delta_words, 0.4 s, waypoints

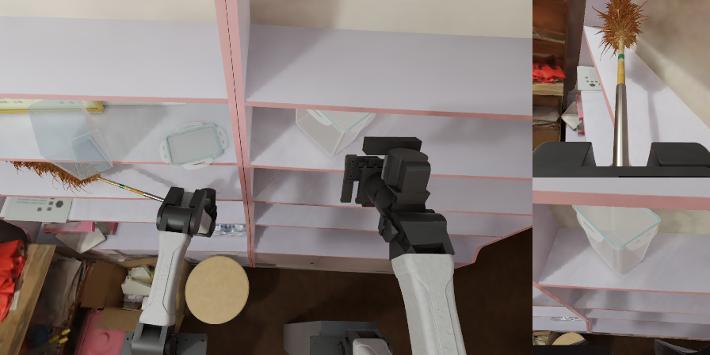R 223 628 281, 0 64 77, 100 0 1, 74. L -321 1109 412, -89 25 38, 32 -26 91, 13. Camera 1465, 2 90 43, 100 -2 0

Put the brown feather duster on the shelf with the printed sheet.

R right 0 L right 5 down 13 near 77 tipnear 2 ccw 7 tipright 7 close 13
